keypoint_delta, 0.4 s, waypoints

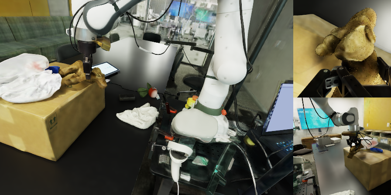R -235 315 647, -2 100 2, 23 3 -97, 53. Camera 647, 8 52 85, 99 -16 0

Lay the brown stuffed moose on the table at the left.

R606516423523503456504498533
